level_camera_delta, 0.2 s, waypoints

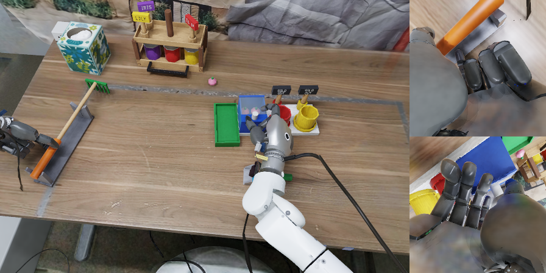R 144 696 521, -50 7 86, 86 -8 50, 39, tips -71 139 236, -72 190 235, -92 134 186, -105 129 162, -107 128 139. L -424 730 431, 68 65 -34, -63 75 19, 43, tips -74 135 220, -75 192 221, -36 153 135, -15 153 131, 1 157 123. Camera 786, 0 84 54, 100 0 0

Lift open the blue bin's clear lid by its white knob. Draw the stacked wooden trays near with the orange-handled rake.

R499501501500499500461t496511495i497485494 L501501500500500499457t506513497i506486497
